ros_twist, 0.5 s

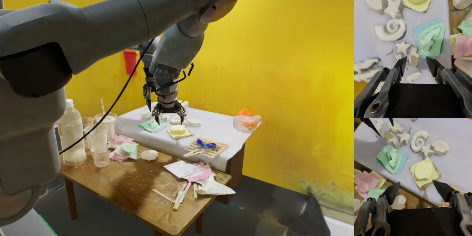R 562 31 109, 38 29 -88, 65 -76 2, 86. L 634 199 116, -2 -12 -99, -99 12 0, 50. Camera -167 -687 540, 68 63 -37, 68 -73 1

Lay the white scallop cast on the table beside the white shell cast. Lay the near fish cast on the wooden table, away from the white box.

right_twist: {linear: {x: 0.141, y: 0.000, z: -0.001}, angular: {x: 0.08, y: -0.12, z: -0.62}}
right_gripper: {position: 0.087}
left_twist: {linear: {x: 0.002, y: 0.021, z: -0.002}, angular: {x: 0.02, y: 0.00, z: -0.01}}
left_gripper: {position: 0.050}
